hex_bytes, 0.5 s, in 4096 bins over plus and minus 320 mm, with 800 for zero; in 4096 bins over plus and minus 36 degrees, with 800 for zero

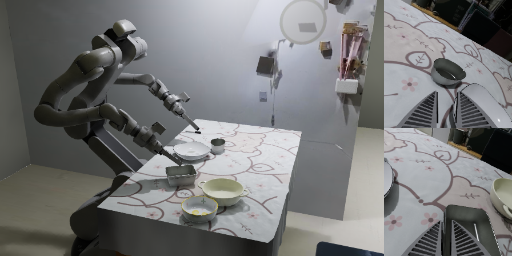R -61 768 1637, 77 64 3, 22 -22 -95, 13. L 23 738 2030, 67 56 -48, -22 -47 -85, 32. Camera 842, 0 34 94, 100 0 0

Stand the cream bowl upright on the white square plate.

9039F29226E97CC805C399086F576F9A1884945B78
